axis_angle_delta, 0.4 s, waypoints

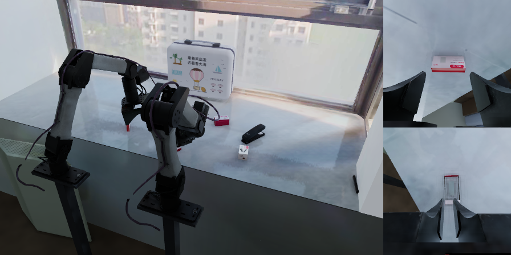R 288 -121 50, 43 72 -55, 85 -53 -4, 17. L 377 155 56, 5 -7 -100, -87 -49 -1, 86. Camera -645 -562 794, 78 31 -55, 37 -93 0

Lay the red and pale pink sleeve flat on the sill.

right position: 0.2 0.1 0.4; rotation: 0.37 -0.74 0.56 3.1; gripper: 1.7
left position: 0.0 0.1 -2.0; rotation: 0.23 0.86 -0.45 1.3; gripper: 8.7
